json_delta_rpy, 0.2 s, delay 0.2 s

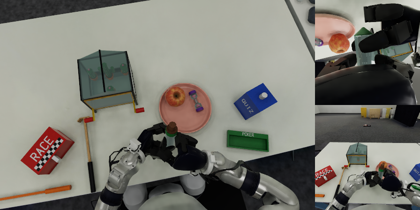R 264 -44 131, 83 29 -47, -18 95 27, 34, tips -20 62 131, -20 100 124, -47 35 52. L 259 -53 104, -17 -95 25, 92 -24 -31, 37, tips 21 61 133, 18 101 131, 49 36 55. Camera 181 6 755, 30 -5 -95, -18 -98 0

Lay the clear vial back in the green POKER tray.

{"right": {"position": {"x": -1.0, "y": 0.1, "z": 0.2}, "rotation": {"roll": 0.3, "pitch": 0.3, "yaw": -0.4}, "grip": 0.00}, "left": {"position": {"x": 4.4, "y": 20.4, "z": -4.7}, "rotation": {"roll": 0.5, "pitch": -0.5, "yaw": 0.1}, "grip": 0.46}}
